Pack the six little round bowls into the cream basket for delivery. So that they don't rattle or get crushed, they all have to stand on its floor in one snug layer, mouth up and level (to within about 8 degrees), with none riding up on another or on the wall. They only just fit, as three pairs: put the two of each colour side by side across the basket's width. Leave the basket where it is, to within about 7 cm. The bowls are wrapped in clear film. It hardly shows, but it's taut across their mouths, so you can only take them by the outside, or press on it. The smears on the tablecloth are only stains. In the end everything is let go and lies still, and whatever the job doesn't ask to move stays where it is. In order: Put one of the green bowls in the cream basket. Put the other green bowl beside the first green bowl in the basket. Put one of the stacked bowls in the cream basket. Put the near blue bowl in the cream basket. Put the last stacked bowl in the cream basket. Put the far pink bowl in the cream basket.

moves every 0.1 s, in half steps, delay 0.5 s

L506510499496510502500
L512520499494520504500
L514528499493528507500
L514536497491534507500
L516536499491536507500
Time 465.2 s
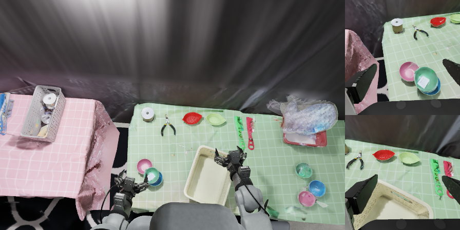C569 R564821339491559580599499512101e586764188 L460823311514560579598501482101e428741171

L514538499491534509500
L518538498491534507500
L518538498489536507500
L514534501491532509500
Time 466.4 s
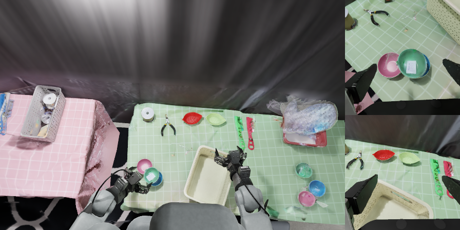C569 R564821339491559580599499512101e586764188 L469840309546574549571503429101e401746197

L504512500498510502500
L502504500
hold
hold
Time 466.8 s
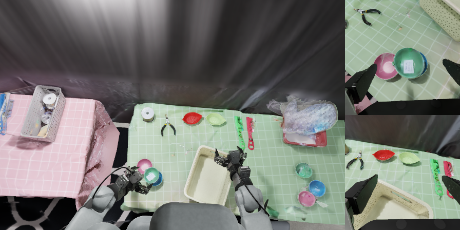C569 R564821339491559580599499512101e586764188 L471842308549576542564501423101e398747202

hold
R516504497498502500500 L504516504500508500500
R530508494498504500500 L508530505500516500500
R547514490496506500500 L509544511498520502500
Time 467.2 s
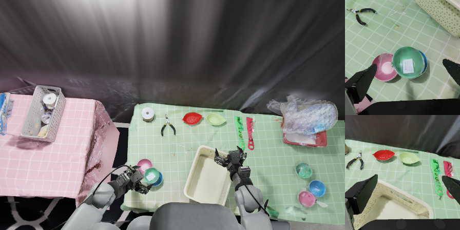C569 R564821339491559580599499512101e586764188 L471844309550577539560501420101e397747205

R555518485496508500500e528486494 L511554511498522502500
R563520485496508500500e532484493 L513554513500514500500
R561522485496508498500 L513554511500506500500
R561520487496508498500 L514544505
R559518487494508501500 L510534505
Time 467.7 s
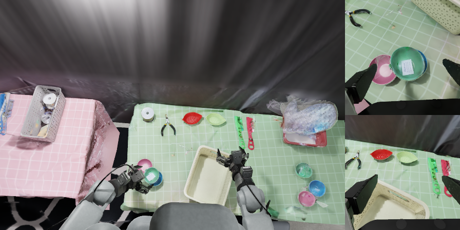C569 R567822338492559580599499510101e586764187 L473848309553577535553501415101e397749210

R563518487494508501500 L506518503500500500460
R561518485496508500500e522488496 L502506502500500500460
R561520483496508500500e524486496 L500500502500500500469
R561520485496508498500 L500500500500500500485
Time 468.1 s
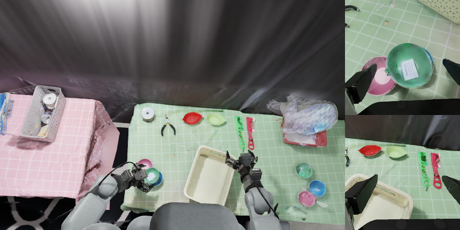C569 R577825336496561579600500506101e590761186 L475857311556578530545501411101e399754217

R561518487496508500500 L502500500500500500485
R559518487496508500500 L502500500500500500485
R563518485494508501500 L504470500
R559518485494508501500e522488502 L506440499
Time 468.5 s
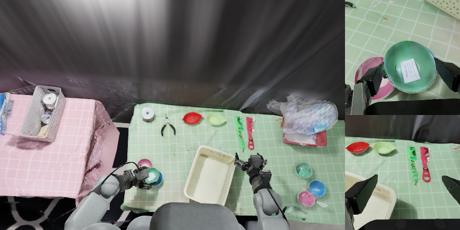C569 R590829333500564577600501500101e593760185 L476861311556578529545501411076e401757219

R539510491498506498500e522490500 L504450504
R535512491498504498500 L524460498502508498490
R541516489496506500500 L543458488500514500490
R539512491496506500500 L540460493500512500490
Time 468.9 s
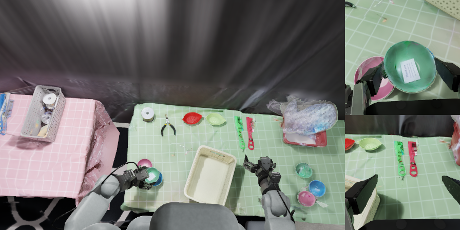C569 R602832330504566575600501494101e596758185 L476861311556578529545501411076e401756218

R541512491496506500500 L546466494500512498490
R551514490496506500500 L553472490500516500490
R563516487496508500500e525488506 L565468487502520500490
R563516487496508500500e527488506 L569468486502520498490
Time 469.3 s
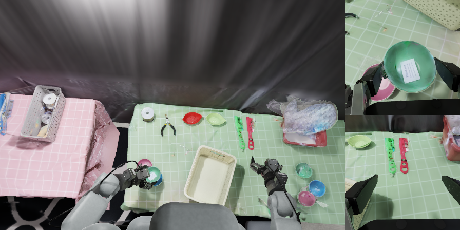C569 R609834329506567574600501491101e599757185 L478853311556578528543501410076e398754218

R563518485496508500500 L569474486500522498490
R561518485496508500500 L569478488500524500490
R561516489496508500500 L569482490502524500490
R561516489496510500500 L571486488502526498490
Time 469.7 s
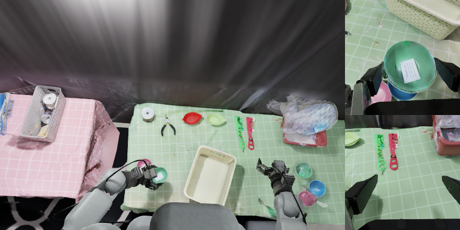C569 R619837326510570571599501486101e601756186 L489845308559578521532501405076e398755222

R561516487496510500500 L571494484500526498490
R559516487496508500500e527488512 L569498486500526500490
R561516487496508500500e531486513 L569500486500528500490
R561518487494508499500 L569502488500530500490
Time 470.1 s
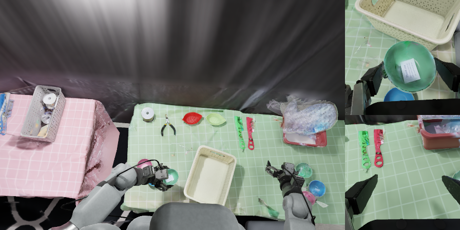C569 R631841323513572568598501480101e604754187 L502841305561578511517501401076e401758230

R559520485494508501500 L567504488500528500490
R561516489496508500500 L567502486500528498490
R563516487496508500500 L567504484500528500490
R559516487496508500500 L565504489502528500490
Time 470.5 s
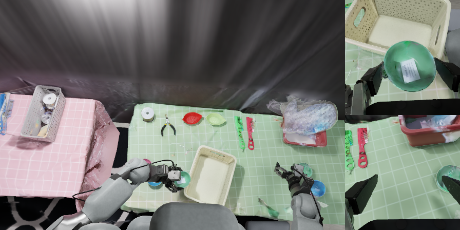C569 R643844321517574566597501474101e608754189 L516840302563578499497501400076e407763240

R557514487496508500500 L561502489502526500490
R547514490498508502500e521490516 L549504490500522500490
R539510491498506500500e521490512 L541502491500518500490
R521508492 L522504498500510500490
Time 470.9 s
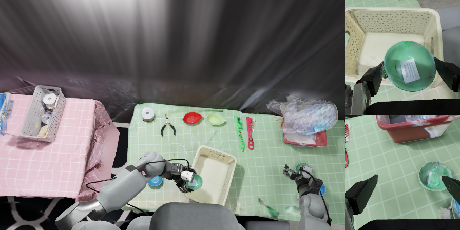C569 R655847319520576562595500469101e611753192 L530841298561578486476500403076e416767252

R516508495 L518502498500508500490
R518506497498502500500 L518502497500508502490
R520506496 L524500494500508500490
R516504499498502500500 L520500494500508500490
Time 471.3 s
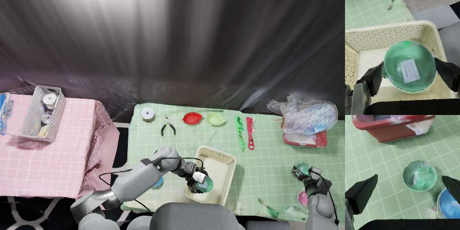C569 R665850317522577560593501464101e614752195 L542841296558578475460501408076e426769261

R514504497 L514502497500506500490e508492525
R512504497500502500500 L516500499500506500490e506490530
R512506497e514490505 L512502499500508500490
R510504499500502502500e517488507 L514500497500506500490
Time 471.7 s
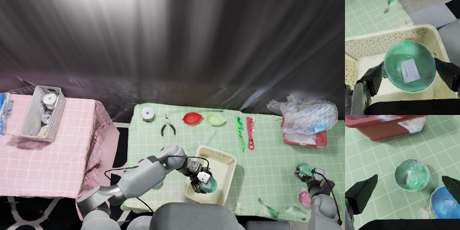C569 R669851315524578558593500463101e616751197 L546841295556578472454501411076e430770265

R508504497 L508500497
R502504496
hold
hold
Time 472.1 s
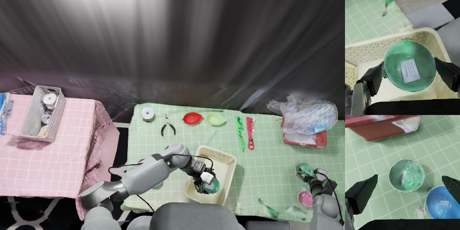C569 R671852315524578557592499462101e616751198 L548842294555578470450501413076e433769269

hold
R500516504498492500500 L506516496
R499530510498484500500 L509530493
R503544514500480498500 L513546489
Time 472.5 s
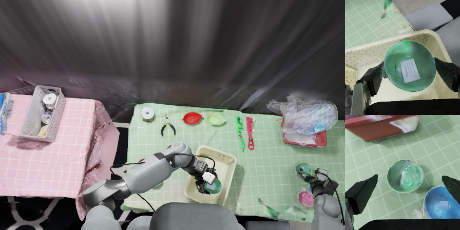C569 R672852315524578557592500461101e619750199 L550842294554578468448501414076e435769271

R503554514500478498500 L515554487498498500490
R505558510498486500500 L515560485
R509554511 L511562487500498500490
R507544511 L507562489e516502503
R501536508 L503562492e517500509
R502518504498498500460 L498554496
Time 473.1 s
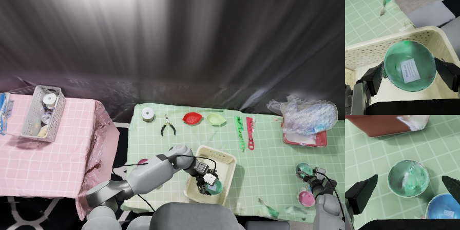C569 R672858318517578560596500473101e621750205 L552848293554578469448501414076e437770270

R500506502500498500460 L498546500
R500500500500500500470 L502528498
R500502498500500500479 L504516498
R500502500500500500479 L504504498500500498514
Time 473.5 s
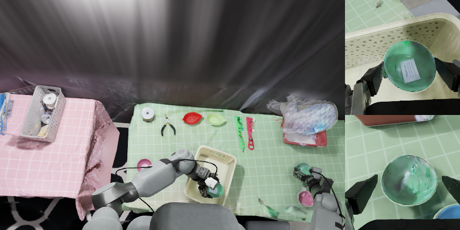C569 R673868320515578560597499477101e621754214 L555860291555578469449502414076e442771269

R500500500500500500479 L502502498500500500508e497496508
L500500500500498500506e497496508
hold
hold
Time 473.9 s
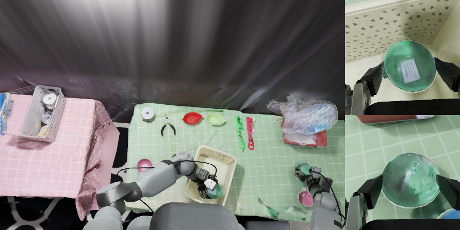C569 R673869320514578560597499477082e621755216 L555868291554578469449501414076e445771270

hold
R496470500
R494440499
R500446504502498498490
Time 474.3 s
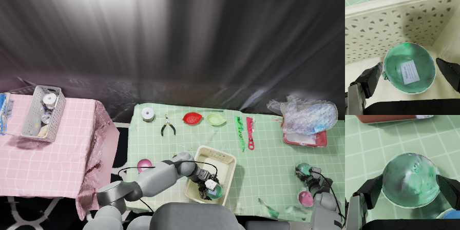C569 R673869320515578560597499477082e621755216 L556868290555578469450501414085e445771271

R480452504502490498490 L494486502
R459452493500484500490 L489470507
R453442494500480500490 L487462509e471486516
R470462499500488500490 L493474509e482488520
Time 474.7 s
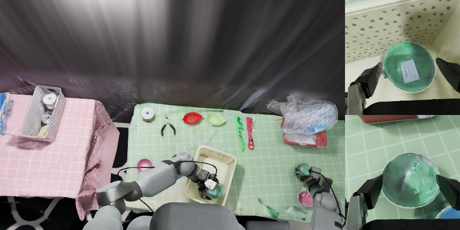C569 R672866319514579560597500477082e621753213 L555868291555578469450501414085e444771271

R455458496502484500490 L477466512
R431444488500474500490 L459448511
R429444490500472500490 L454438522
R439458495502476500490 L460436521
